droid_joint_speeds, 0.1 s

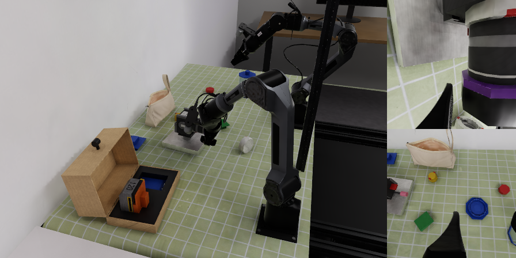R joints 0 56 -51 0 49 -2, 268 -300 253, 67 3 -74, 3 -100 -1, 69. L joints -31 102 -52 -73 35 32, 278 12 90, 19 -71 -67, -9 -70 71, 81. Camera 0 1059 745, 27 -81 -52, -95 -32 0

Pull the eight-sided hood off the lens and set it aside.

[0.04, 0.00, 0.00, -0.05, 0.00, 0.09, 0.31, 0.00, 0.00, 0.00, 0.01, 0.00, -0.01, 0.19]
